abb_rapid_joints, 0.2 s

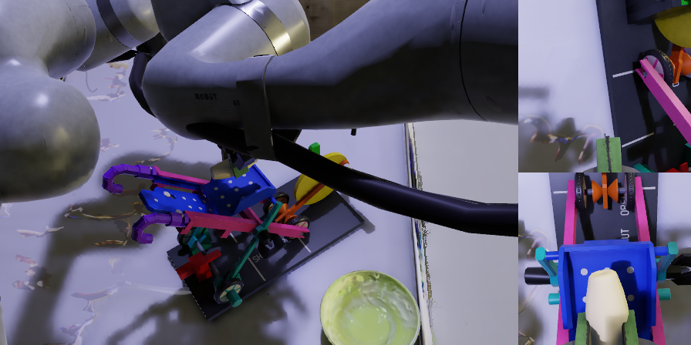R joints 19 25 30 -94 -15 114 106, 483 148 248, 3 -4 -100, -79 -61 0, 22. L joints 6 42 -7 -79 -20 101 63, 644 204 141, -31 -42 -85, -74 -46 49, 1. Camera -8 13 846, 62 13 -78, 9 -99 -9
T_ROB_R: MoveAbsJ [18.8,24.8,29.8,-93.9,-15.5,114.3,106.0], vmax, fine, tool0;
T_ROB_R: g_MoveTo 21.9;
T_ROB_L: MoveAbsJ [5.7,42.3,-7.4,-78.7,-20.3,100.6,62.9], vmax, fine, tool0;
T_ROB_L: g_MoveTo 0.6;

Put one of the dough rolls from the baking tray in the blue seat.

T_ROB_R: MoveAbsJ [18.7,24.7,29.8,-94.3,-15.4,114.8,106.0], vmax, fine, tool0;
T_ROB_R: g_MoveTo 22.1;
T_ROB_L: g_MoveTo 0.0;
